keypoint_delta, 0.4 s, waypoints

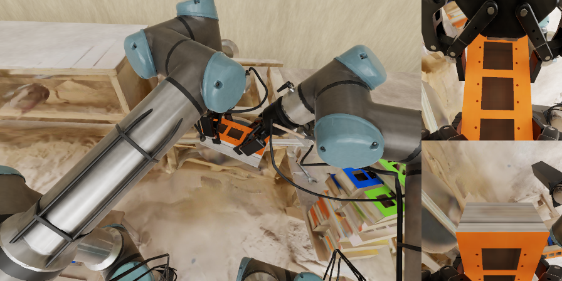R 94 407 379, -49 83 25, -46 0 -89, 87. L 43 406 406, 22 97 -13, -46 -1 -89, 82. Camera 896, 1 73 68, 100 -1 0

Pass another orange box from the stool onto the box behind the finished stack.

R499502501491500484508500514 L500500500506500511494500489
